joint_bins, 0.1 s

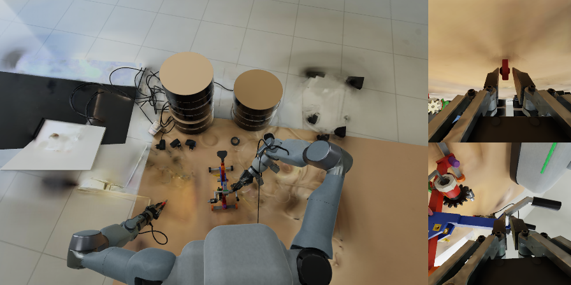R joints -148 -66 55 75 -81 -1 66, 333 -60 286, -51 69 -52, -72 -1 69, 9. L joints 36 -28 73 -68 118 29 -4, 325 355 20, 54 -43 -72, 62 78 0, 20. Camera 66 52 1517, 40 -2 -92, -5 -100 0

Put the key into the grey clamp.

128 128 128 128 128 128 128 0 128 128 128 128 128 128 128 0
